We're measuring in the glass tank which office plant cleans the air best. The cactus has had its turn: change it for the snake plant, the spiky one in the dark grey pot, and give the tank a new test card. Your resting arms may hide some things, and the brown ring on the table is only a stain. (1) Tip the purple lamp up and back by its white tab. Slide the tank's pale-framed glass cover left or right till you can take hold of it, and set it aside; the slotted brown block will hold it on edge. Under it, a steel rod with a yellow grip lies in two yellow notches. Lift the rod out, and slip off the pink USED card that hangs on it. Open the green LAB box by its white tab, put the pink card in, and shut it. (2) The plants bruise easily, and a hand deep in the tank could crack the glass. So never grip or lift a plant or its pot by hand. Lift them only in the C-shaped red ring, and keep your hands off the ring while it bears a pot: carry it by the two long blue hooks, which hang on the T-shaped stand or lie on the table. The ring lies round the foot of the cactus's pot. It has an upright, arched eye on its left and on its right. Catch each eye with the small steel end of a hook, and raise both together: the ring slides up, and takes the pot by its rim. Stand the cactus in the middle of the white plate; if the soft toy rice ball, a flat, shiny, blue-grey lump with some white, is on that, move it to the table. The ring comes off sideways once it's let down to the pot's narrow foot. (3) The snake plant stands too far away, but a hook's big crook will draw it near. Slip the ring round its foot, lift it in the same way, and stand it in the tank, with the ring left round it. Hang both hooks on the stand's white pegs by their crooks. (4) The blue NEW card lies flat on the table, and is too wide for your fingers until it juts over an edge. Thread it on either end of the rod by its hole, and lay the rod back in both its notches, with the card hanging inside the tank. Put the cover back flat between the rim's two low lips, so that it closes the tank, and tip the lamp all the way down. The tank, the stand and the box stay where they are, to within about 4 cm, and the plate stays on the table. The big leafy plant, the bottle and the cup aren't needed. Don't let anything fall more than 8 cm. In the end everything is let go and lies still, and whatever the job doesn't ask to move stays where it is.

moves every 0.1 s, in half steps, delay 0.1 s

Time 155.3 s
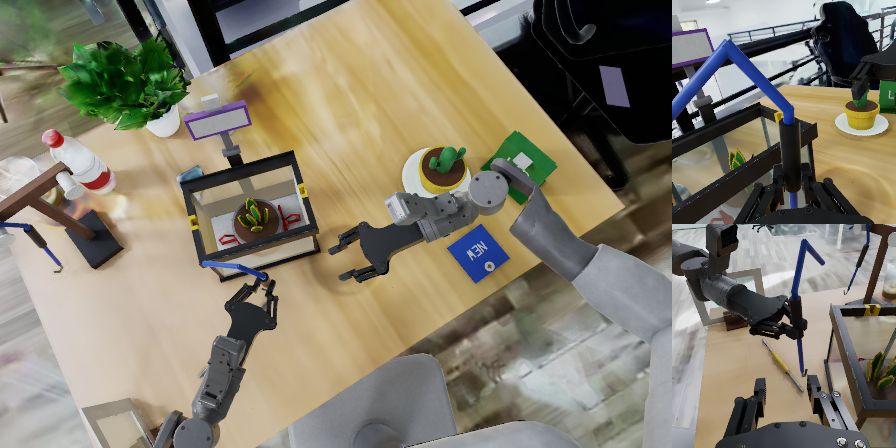C572 R502692298410527466465503594040e621667268 L470701293534502594594509466016e427665160

R545514496495510490500 L454498499498486501490
R556514499493514488500 L438498499497480503490
R570520503492516485500 L426500497496476505490
R544512498495510490500 L455502498497486503490
R544514500495510490500 L455500498497486503490e517502484
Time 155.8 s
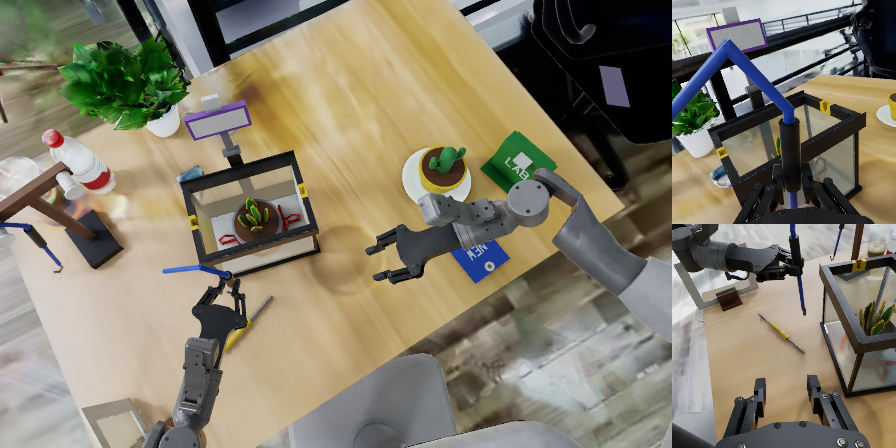C572 R516697299410536474477511597040e633661261 L455700293518505598598511481016e428662156

R556516501491514487500 L436498498497478503490e520504481
R570522503490518485500 L423498499499474504490
R540512499494510492500 L454500499499486504490
R537516500494512492500 L453506505497486503490
R547520503493518490500 L436508513495478503490
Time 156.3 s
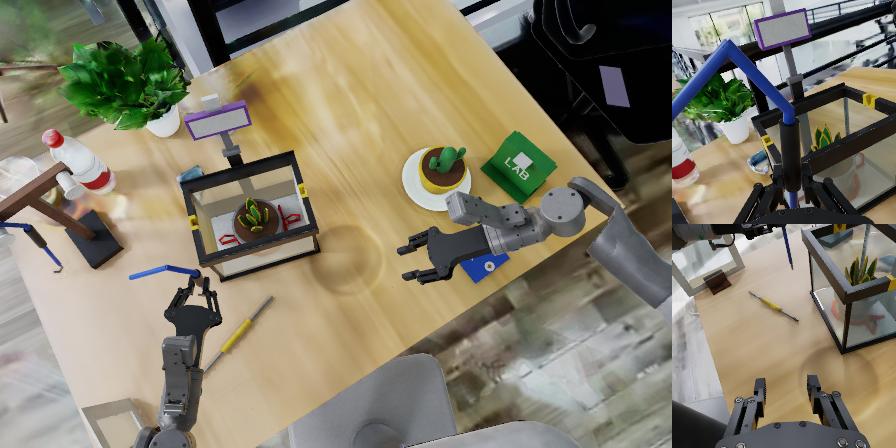C572 R529701300412544482489518598040e642654255 L442699293503507600599514496016e431663154

R559526504491520487500 L426504520498474501490
R559530504491524487500 L442504527500480500490
R560534507489528487500 L455510533498484499490
R543526502492518491500 L474510524498490499490
R536528504491522493500 L474508526501490498490e513532520
